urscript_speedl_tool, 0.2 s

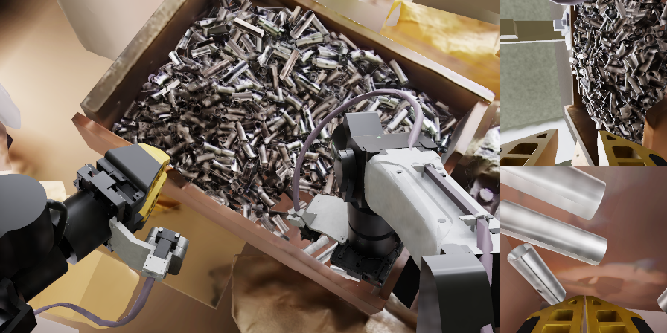R 161 714 145, 16 96 -22, 53 10 84, 0. L -102 552 220, 63 34 70, -23 94 -25, 27. Camera 702, 0 93 37, 100 0 0

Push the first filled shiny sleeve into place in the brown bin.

speedl(in_tool([0.010, 0.021, -0.030, -0.06, 0.07, 0.02]), a=5) # right
rq_move(255) # right
speedl(in_tool([0.000, 0.000, 0.000, 0.00, 0.00, 0.00]), a=5) # left
rq_move(183) # left
